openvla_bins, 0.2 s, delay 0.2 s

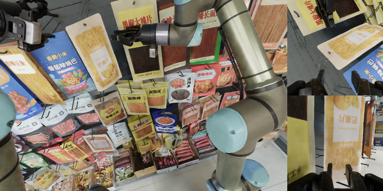R -112 -244 587, -96 -10 27, -26 72 -65, 28. L -273 -208 431, 14 -35 92, -33 86 38, 54. Camera 1800, -17 -69 -70

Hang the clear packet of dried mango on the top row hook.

131 130 111 127 128 128 157 128 128 128 128 128 128 157
